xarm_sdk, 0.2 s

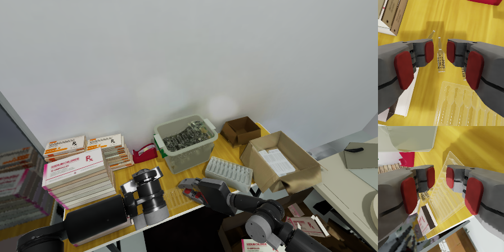R 517 20 39, 49 66 -57, -34 -46 -82, 29. L 529 226 44, 44 28 -85, 54 -84 0, 29. Base. Camera 79 -2 814, 75 0 -66, 1 -100 1
right.set_servo_cartesian([517.4, 20.3, 38.6, -124.9, -0.2, -36.2])
right.set_gripper_position(234)
left.set_servo_cartesian([529.1, 225.9, 44.1, 179.9, -31.4, 32.8])
left.set_gripper_position(235)
base.move(0.0, 0.0, 0.0)

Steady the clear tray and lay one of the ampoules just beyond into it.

right.set_servo_cartesian([517.3, 20.3, 38.7, -124.9, -0.3, -36.2])
right.set_gripper_position(243)
left.set_servo_cartesian([528.5, 225.5, 41.9, 179.9, -31.4, 32.8])
left.set_gripper_position(241)
base.move(-0.2, 0.1, 0.0)
